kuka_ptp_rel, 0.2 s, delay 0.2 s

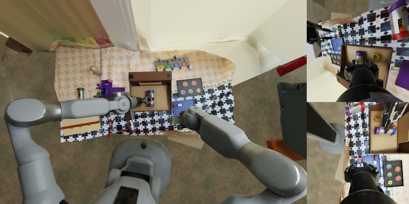R joints 45 61 -122 103 52 -23 -29, 395 -194 53, -2 7 -100, 98 20 0, 27. L joints -20 -56 96 -97 17 3 23, 486 3 38, 27 -44 -86, -18 85 -50, 47. Camera 364 -40 1082, 10 2 -99, 18 -98 0

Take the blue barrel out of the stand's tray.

R: GRIP(28.5)
L: PTP_REL {A1 0.00, A2 -0.11, A3 -0.12, A4 0.38, A5 -0.38, A6 -0.61, A7 0.11}
L: GRIP(0.7)
